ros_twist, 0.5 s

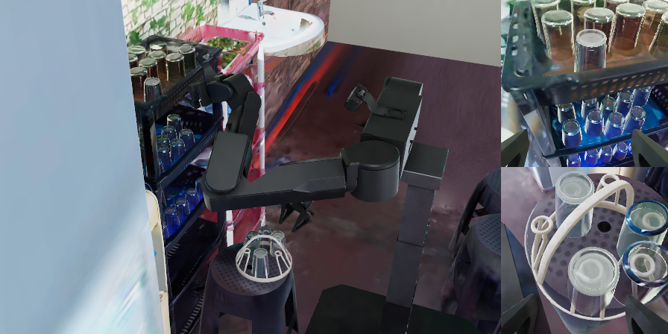R 322 -166 -236, 31 71 -63, 91 -41 -1, 62. L 550 67 365, 89 -27 -38, -29 -96 1, 71. Camera -167 1402 1137, 31 -76 -56, -93 -38 0

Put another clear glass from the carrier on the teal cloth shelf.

right_twist: {linear: {x: -0.006, y: 0.014, z: -0.008}, angular: {x: -0.03, y: -0.05, z: -0.64}}
right_gripper: {position: 0.062}
left_twist: {linear: {x: 0.000, y: 0.002, z: 0.002}, angular: {x: 0.00, y: 0.00, z: 0.00}}
left_gripper: {position: 0.072}
